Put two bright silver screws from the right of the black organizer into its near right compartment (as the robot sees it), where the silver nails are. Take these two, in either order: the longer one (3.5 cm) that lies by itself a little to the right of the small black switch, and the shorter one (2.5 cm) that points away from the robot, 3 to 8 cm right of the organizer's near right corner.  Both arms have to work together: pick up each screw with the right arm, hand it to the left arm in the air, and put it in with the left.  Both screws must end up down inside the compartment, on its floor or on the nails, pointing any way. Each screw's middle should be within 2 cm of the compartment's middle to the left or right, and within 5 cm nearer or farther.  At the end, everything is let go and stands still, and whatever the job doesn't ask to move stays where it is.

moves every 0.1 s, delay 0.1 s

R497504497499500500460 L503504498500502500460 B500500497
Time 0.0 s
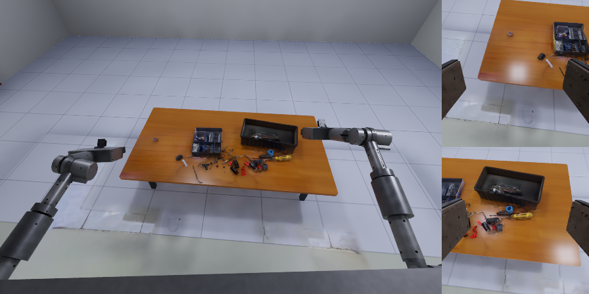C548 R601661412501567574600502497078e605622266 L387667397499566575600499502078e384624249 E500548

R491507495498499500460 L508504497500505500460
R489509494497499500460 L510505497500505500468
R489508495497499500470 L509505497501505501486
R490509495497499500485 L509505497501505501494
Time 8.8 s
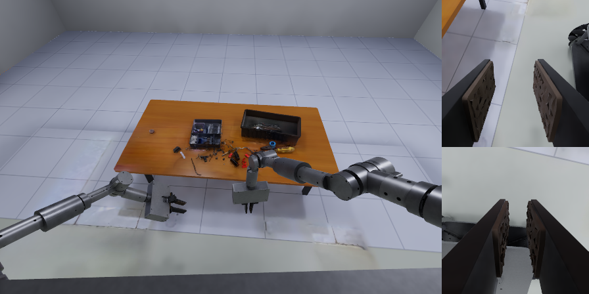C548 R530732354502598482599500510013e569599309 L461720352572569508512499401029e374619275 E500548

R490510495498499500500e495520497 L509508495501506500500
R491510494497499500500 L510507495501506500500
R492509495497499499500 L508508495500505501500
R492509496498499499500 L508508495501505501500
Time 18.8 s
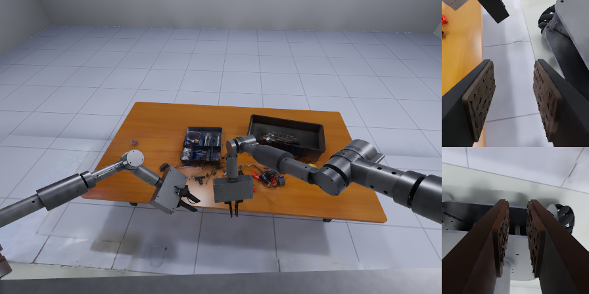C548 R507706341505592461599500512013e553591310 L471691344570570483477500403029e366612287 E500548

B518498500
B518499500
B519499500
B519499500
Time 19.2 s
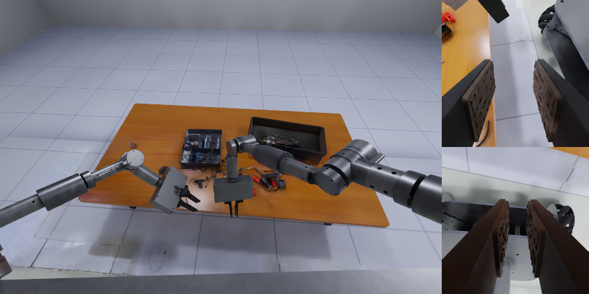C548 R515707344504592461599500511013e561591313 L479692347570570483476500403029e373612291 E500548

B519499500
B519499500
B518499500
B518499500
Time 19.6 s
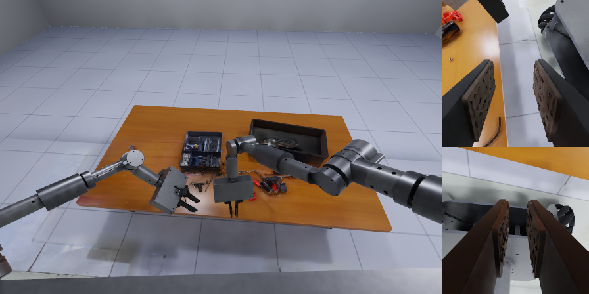C548 R509703341505592461599500512013e555587310 L473688343570570484478500403029e368608285 E500548

B518499500
B519499500
B519499500
B519499500
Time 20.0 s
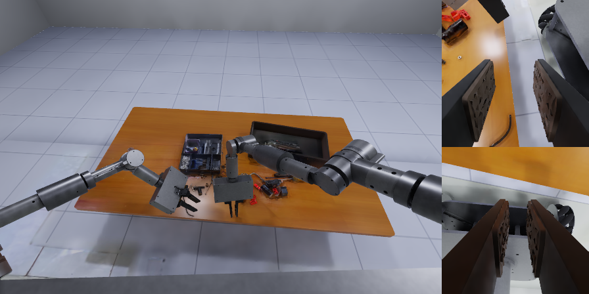C548 R512708342505592461599500512013e558593311 L475693344570570484477500403029e371614287 E500548

B519498500
B519498500
B518498500
B518499500
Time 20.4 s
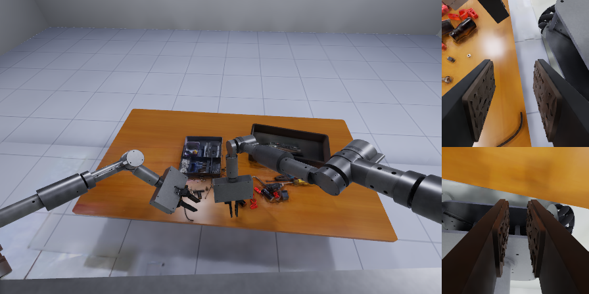C548 R511707344505592461599500512013e556591312 L474692346570570483477500403029e369612289 E500548

B518499500
B519499500
B519499500
B519499500
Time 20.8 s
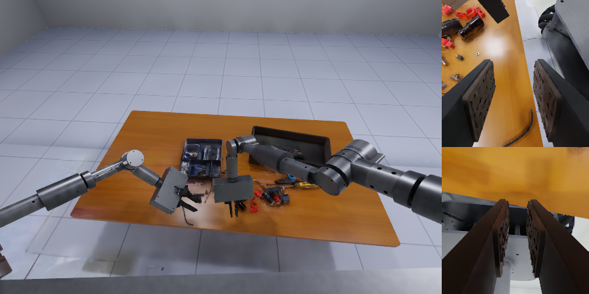C549 R515708344505592461599500512013e561592314 L479693347570570484478500403029e374613289 E500548

B519499500
B518499500
B518499500
B518499500
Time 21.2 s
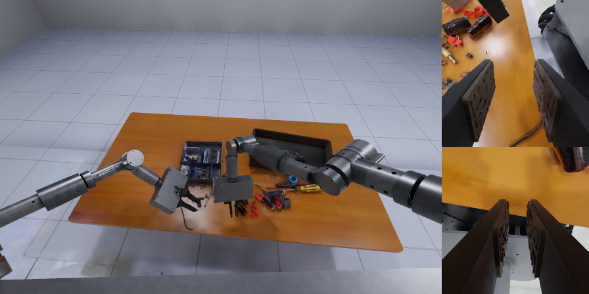C549 R511708341505592461599500512013e557592310 L475692343570570483477500403029e370613286 E500548

B519499500
B519499500
B519498500
B519498500
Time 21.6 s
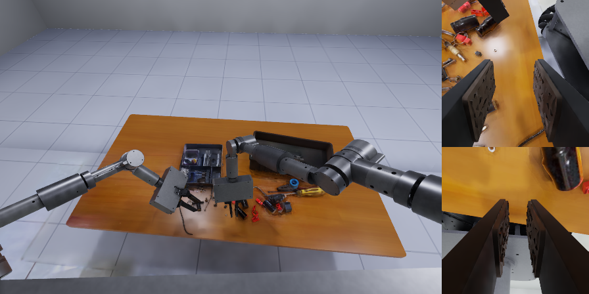C549 R511710341505592461599500512013e557594310 L475695343570570483477500403029e370615286 E500548

B518498500
B518499500
B518499500
B519499500
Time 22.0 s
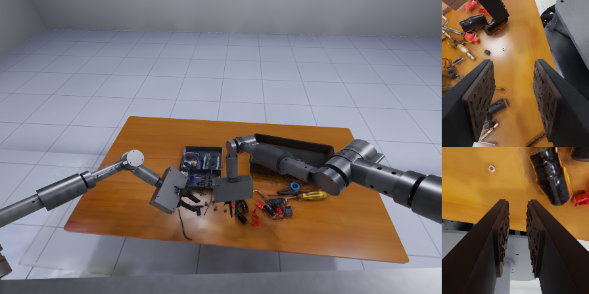C548 R510707340505592461599500512013e556591309 L474692342570570483477500403029e369612285 E500548

B519499500
B519499500
B519499500
B519499500
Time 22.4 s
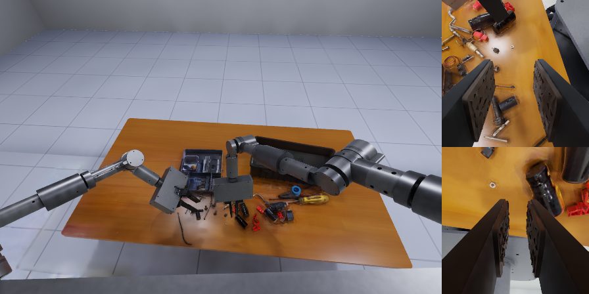C548 R508705346505592461599500513013e553589315 L471689348570570484478500403029e366610290 E500548

B518499500
B518499500
B518499500
B519499500
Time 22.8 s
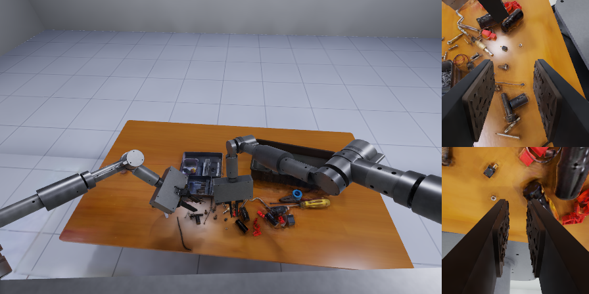C548 R512707346506592461599500514013e559592316 L476692348570570485479500402029e372613288 E500548

B519498500
B519498500
B519498500
B518499500
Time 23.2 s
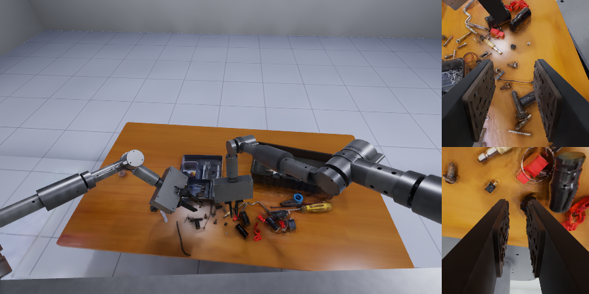C548 R509707340505592461599500513013e555592309 L472692342570570484478500402029e368613284 E500548

B518499500
B518499500
B519499500
B519499500
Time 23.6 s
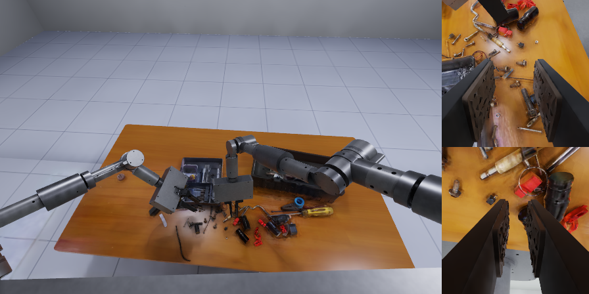C548 R510703344505592461599500512013e556588313 L474688346570570483477500403029e369609288 E500548

B519499500
B519499500
B518499500
B518499500
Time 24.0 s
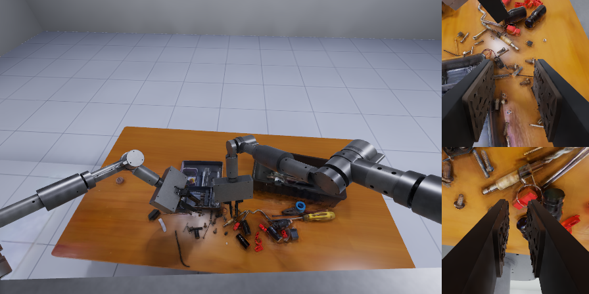C548 R510708341505592461599500513013e556592310 L474692343570570484478500402029e370613285 E500548

B518499500
B519499500
B519498500
B519498500
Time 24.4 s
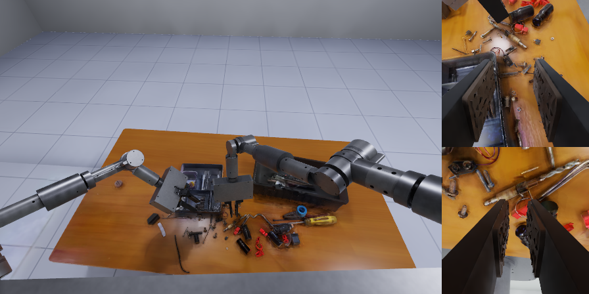C549 R513708338505592461599500512013e559593307 L477693340570570483477500403029e372614283 E500548

B519498500
B518499500
B518499500
B518499500
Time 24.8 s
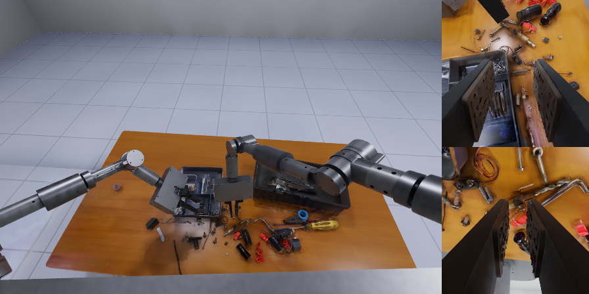C548 R513707343505592461599500513013e559592312 L476692345570570484478500402029e372613287 E500548

B514499500
B509499500
hold
hold
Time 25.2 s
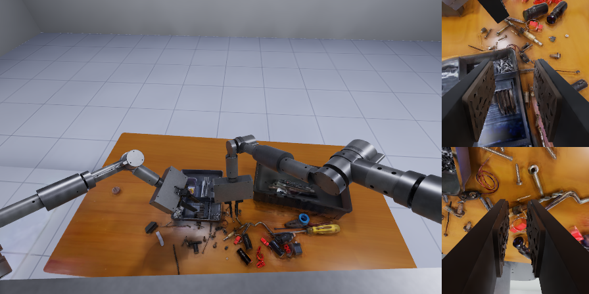C549 R512710341505592461599500512013e559596308 L476694343570570483477500403029e371615286 E500548

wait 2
R501502497503499500500
R501505495507499501500
R504512489509500501500
R503513491510500501500
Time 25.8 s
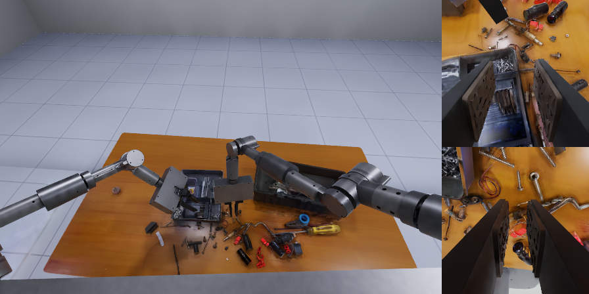C549 R513711340504595470599500513013e565607300 L476694343570570483477500403029e371615286 E500548

R501511493510500501500
R501507495505500501500
R501506497503500501500
R500506499503500500500
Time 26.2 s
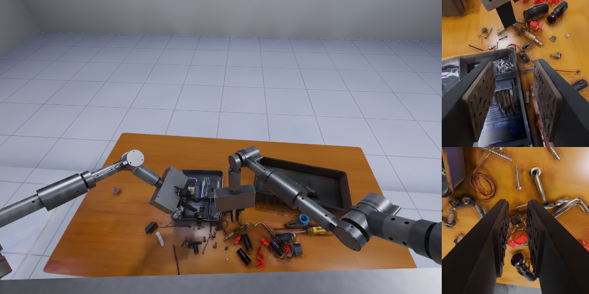C549 R512714338502598479599501514013e570616290 L476694343570570483477500403029e371615286 E500548

R501507499503500500500
R500506499503499500500
R500506499503500500500
R500505499503500501500
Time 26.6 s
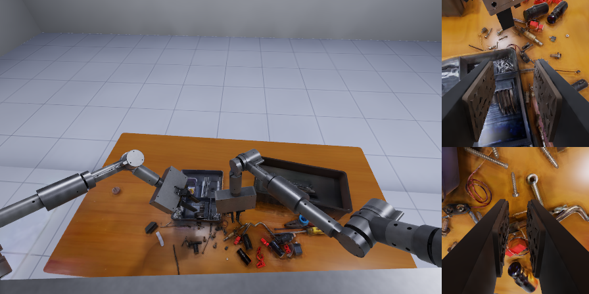C549 R513717339502599484599500514013e571618287 L476694343570570483477500403029e371615286 E500548

R500504499
R500503499
hold
hold
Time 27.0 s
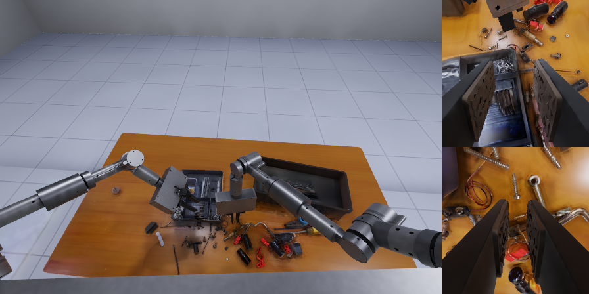C549 R513718338501599485599501513013e572619286 L476694343570570483477500403029e371615286 E500548

hold
R500502500
R500504500
R500505499501501500500
R500505499
R501506499
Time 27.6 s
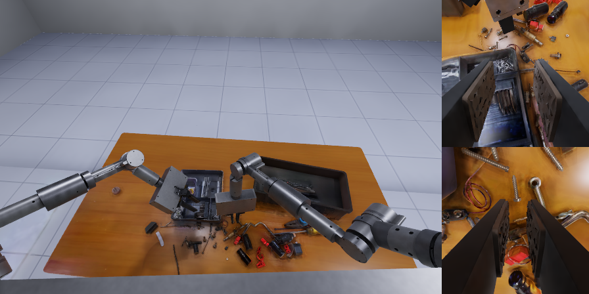C549 R513719338501599486599501513013e572619286 L476694343570570483477500403029e371615286 E500548

R500504500
R500504500500501500500
R500505500
R500505499
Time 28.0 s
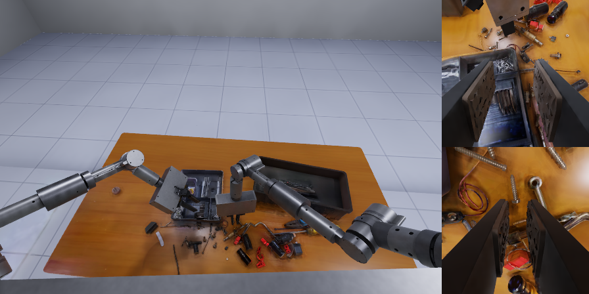C549 R513722338501599486599500512013e572619285 L476694343570570483477500403029e371615286 E500548

R500505500
R500505500
R500504500
R500504500
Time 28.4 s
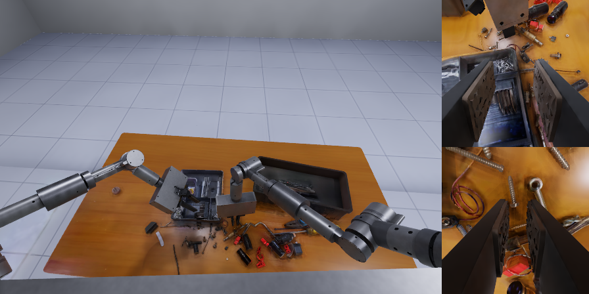C549 R514723338502599486599500512013e571618286 L476694343570570483477500403029e371615286 E500548

R499504500
R500503499
R500502500
hold
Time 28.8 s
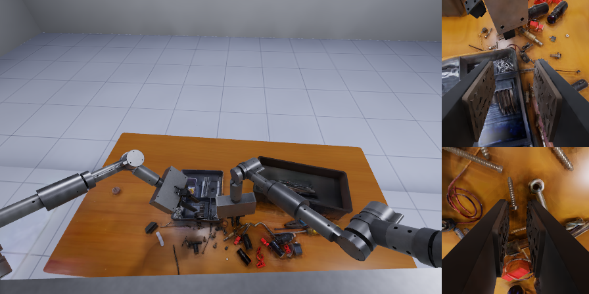C549 R514725338502599486599500512013e571618286 L476694343570570483477500403029e371615286 E500548

R500502500
R500503500
R500502500
R500500500
